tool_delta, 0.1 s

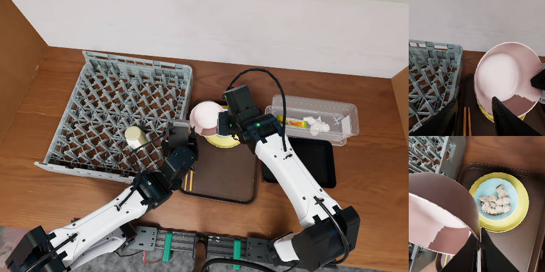R 80 690 326, -22 85 49, 98 19 11, 4. L -40 672 287, 18 34 92, 98 -12 -15, 37. Camera 899, 2 93 37, 100 -2 0

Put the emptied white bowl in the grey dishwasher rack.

R501499497500501500496 L500502523499499502499
